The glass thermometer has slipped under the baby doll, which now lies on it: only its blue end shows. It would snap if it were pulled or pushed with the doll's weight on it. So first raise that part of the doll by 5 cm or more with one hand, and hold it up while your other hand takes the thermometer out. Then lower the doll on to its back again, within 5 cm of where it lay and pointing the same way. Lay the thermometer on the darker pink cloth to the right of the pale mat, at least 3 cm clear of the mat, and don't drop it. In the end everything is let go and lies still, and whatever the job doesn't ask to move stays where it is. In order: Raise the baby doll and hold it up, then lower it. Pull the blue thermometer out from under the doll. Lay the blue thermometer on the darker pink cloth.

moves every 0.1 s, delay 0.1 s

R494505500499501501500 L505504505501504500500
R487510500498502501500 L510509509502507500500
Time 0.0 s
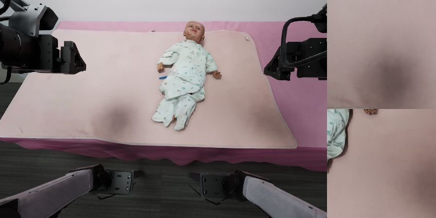C565 R570563310502589546600499497094 L432565316503589546600498496094

R470525500496505503500 L523521522505517499487
R456535501495509503500 L537530534508527499487
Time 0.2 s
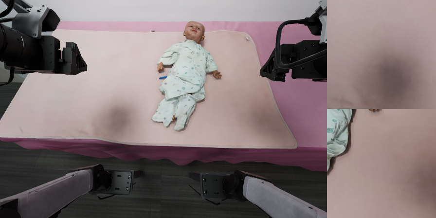C565 R565568311500591542600501499094 L434568317505589545600499492088

R446543500495513504494 L550536547512536497481
R445544502496518504494 L557536556516542495487
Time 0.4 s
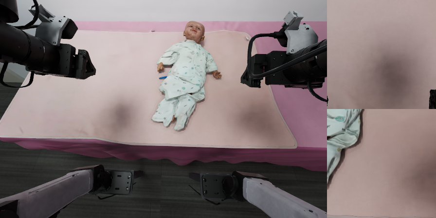C565 R554576310497594535600503499092 L440575321512589544597498477075

R445545504497521505494 L561538562517545493481
R444545507497523506500 L564538563518547491487
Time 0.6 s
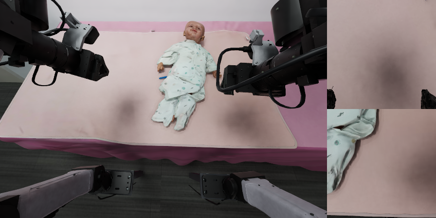C565 R544585308496595531600505495087 L447584329524587544591496458063

R445551510497523506500 L566536562518547489481
R446557511496522506500 L567536560518548488487
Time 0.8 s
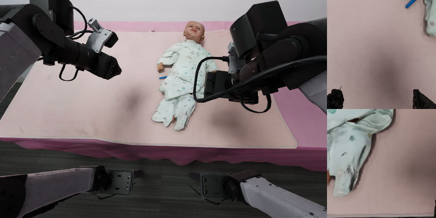C565 R533593308496596527599508487086 L456592339537584541579495439050

R455559510498520505500 L565538554516546487486
R462557510500517505500 L563536552516545486492
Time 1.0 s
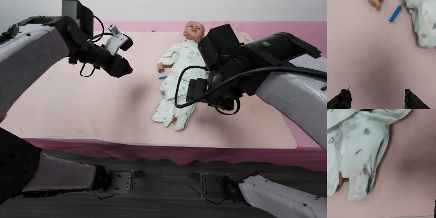C565 R524604308495598522598509480086 L464603347549581533564492424040

R475544511502514504500 L555532546516539486494
R483532511503511503500 L549532538515534486500
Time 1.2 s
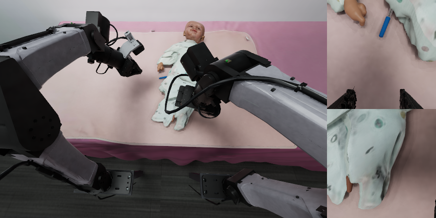C565 R520613308495598520596510474086 L471612355558577526549493413036

R491515510504507502500 L538524524512526488500
R496506507504505501500 L530515515509520490500
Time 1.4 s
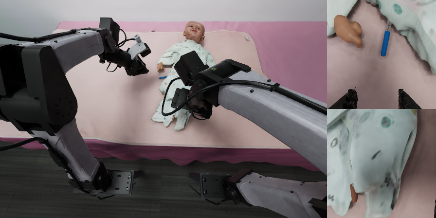C565 R518616309494597522595513470086 L476620360564573521537494407035

R499502504502503500500 L521500508507513492500
R501503501 L516491505506509493500
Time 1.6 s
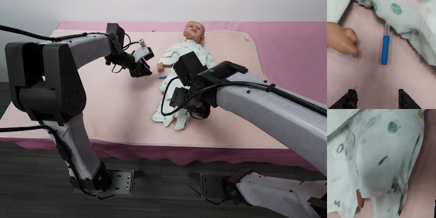C565 R517616311493597524594515469086 L478622361567572519531496405035

R502503499 L513490502504506494500
R502503498 L511492501503505494500
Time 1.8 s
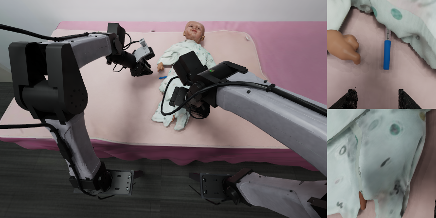C565 R517616311492597524594515469086 L479622362568571519530498405035

R503504498 L511493501502505495500
R503503498 L511493500502505495500
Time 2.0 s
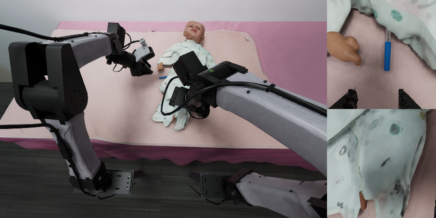C565 R517616310493597524594515468086 L479621362569570519529498404035

R503502499 L509495500501504496500
R502501500 L506499498500502497500
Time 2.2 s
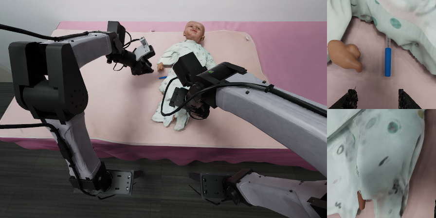C565 R517616310494597523594514468086 L481619363571568519527500404035

L503502498
L500503499
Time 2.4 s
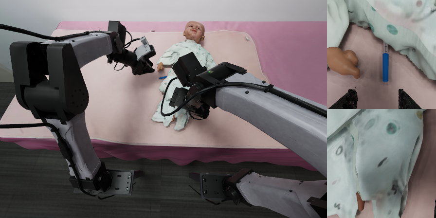C565 R517616310494597524594514468086 L481619362572567519526499403035

L500503499
L499503499
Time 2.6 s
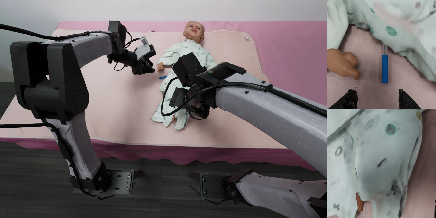C565 R517617311494597524594513468086 L482619362572567518526499403035

L499503499
L499502499
L499502498
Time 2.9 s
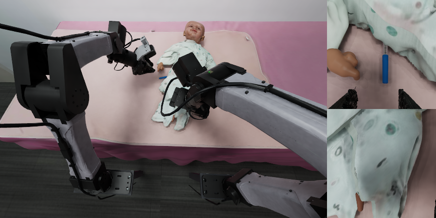C565 R517617310494597524594513468086 L482619363572567519526499403035

L499503498
L499503498
L499503498
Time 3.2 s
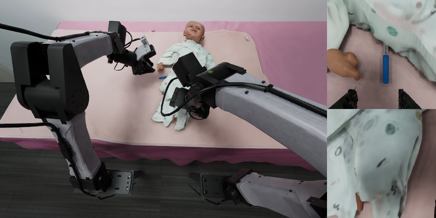C565 R517617310494597524594513468086 L482619362572567519526499403035

L499502498
hold
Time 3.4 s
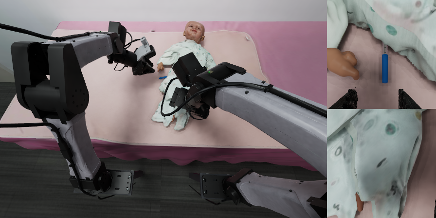C565 R517617310494597524594513468086 L482620362572567518526499403035

hold
hold
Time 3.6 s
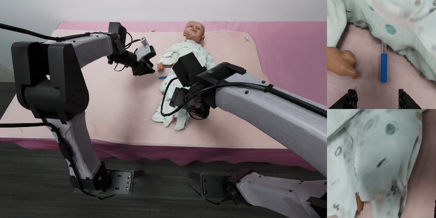C565 R517617310494597524594513468086 L482620362572567518526499403035

hold
R499513499
R499525498
R498536499501500500500
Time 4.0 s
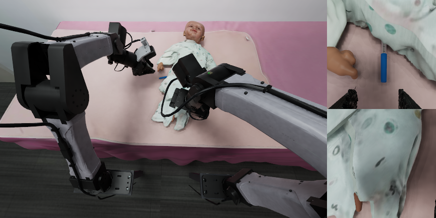C565 R518620309496598522594511468086 L482620362572567518526499403035

R495538503503500501500
R493529509505500503500
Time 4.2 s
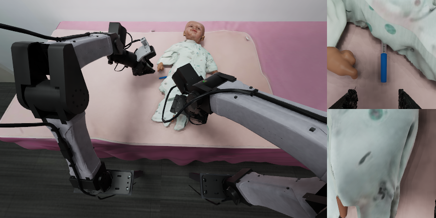C565 R519628306497598519594509468086 L482620362572567518526499403035

R492522512507501504500
R492512514507501504500
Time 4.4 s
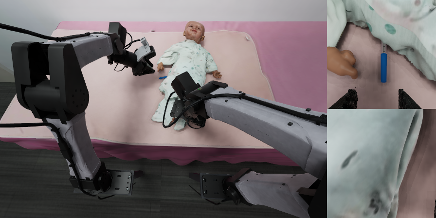C565 R519633306497598519595509469086 L482620362572567518526499403035

R493507513506501504500
R493502511505501503500
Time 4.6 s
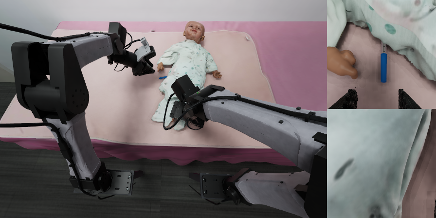C565 R518635307496598521594510469086 L482620362572567518526499403035

R495500509504501502500
R496499507503501502490
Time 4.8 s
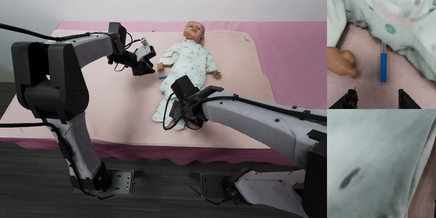C565 R517635308495597522594512469086 L482620362572567518526499403035

R497499506503501502490
R498498505502501501488
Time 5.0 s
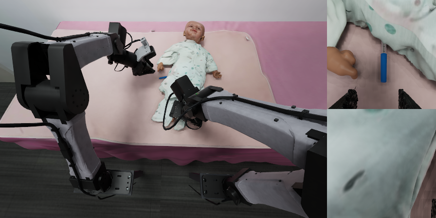C565 R517635308495597523594512469077 L482620362572567518526499403035

R498499504502501501493
R498498504502501501460
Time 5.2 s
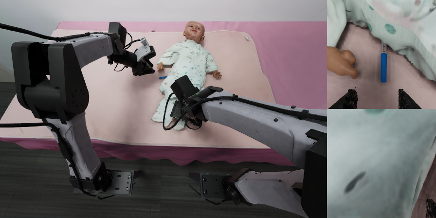C565 R517635309495597523594512469070 L481620362572567518526499403035

R498498504502501501460
R499499502501500501460
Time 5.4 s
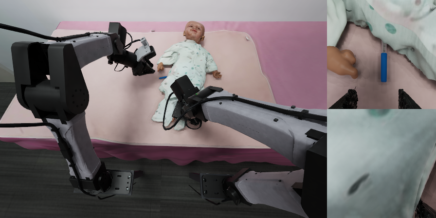C565 R517635309495597524594513469057 L481620362572567518526499403035

R499498502501500501460
R499498502501500501460
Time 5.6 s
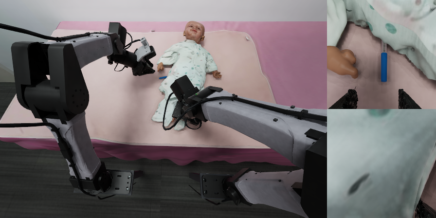C565 R517635309495597524594513469057 L481620362572567518526499403035

R499493503500500501490
R499488503499500501490
R502474504496500502490
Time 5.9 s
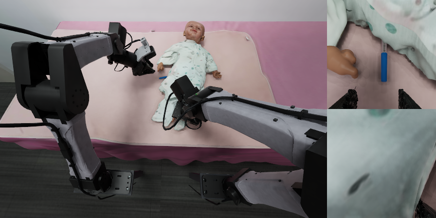C565 R517635309495597524594512469057 L481620362572567518526499403035

R503459504492499503490
R513445504489496504490
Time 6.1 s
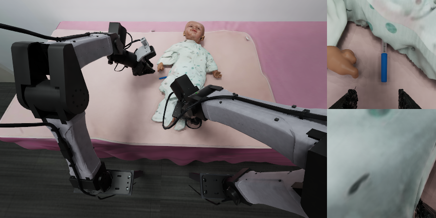C565 R518633309496598520595510469057 L481620362572567518526499403035

R523437505488494506490
R537437505489491506490
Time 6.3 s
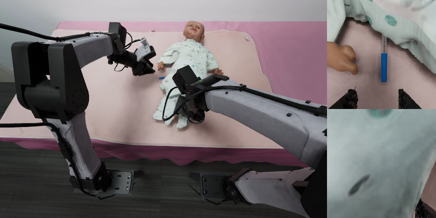C565 R521626310495599513595509471057 L481620362572567518526499403035

R545438503490490506490
R549442501491488505490
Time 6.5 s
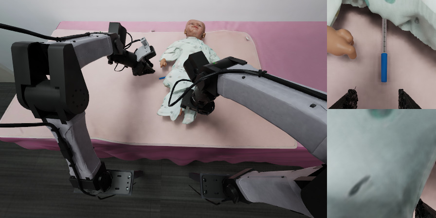C565 R528619312493600507596508475057 L481620362572567518526499403035

R551444500491487505490
R546451501492487505490
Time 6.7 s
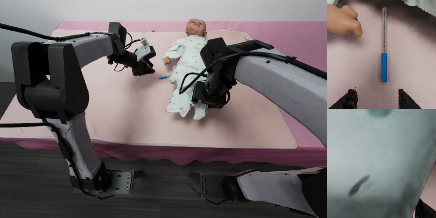C565 R537611313492600503598508480057 L481620362572567518526499403035

R541459502492487504490
R528470500494489504490
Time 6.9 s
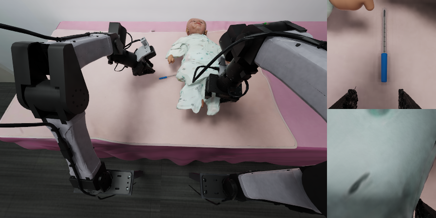C565 R545606315492600499599507485057 L481620362572567518526499403035

R518477498495492504490
R507482496497495505490
